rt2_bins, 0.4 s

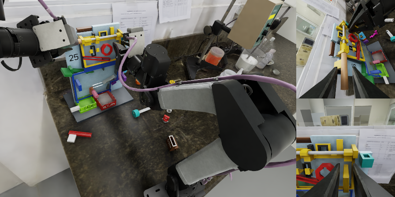R 437 -173 281, 98 20 4, 20 -98 0, 24. L 410 -9 316, 52 -76 -39, -70 -13 -70, 28. Camera -34 6 597, 54 -41 -74, -41 -89 20

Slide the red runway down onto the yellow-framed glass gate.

0 128 128 128 128 129 128 186 127 126 128 129 126 128 176
